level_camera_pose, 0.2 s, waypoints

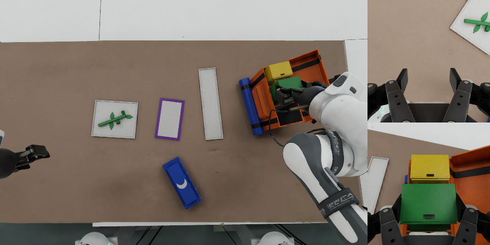R 342 651 206, -12 81 58, 98 -2 22, 73. L -448 607 -37, 0 100 1, 88 0 48, 64. Camera 870, -1 99 12, 100 1 0
R586663301488581558598498522073 L388652241500600501588500548064

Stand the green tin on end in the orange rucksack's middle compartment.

R586667300487580559597500522033 L388652241500600500588500548064
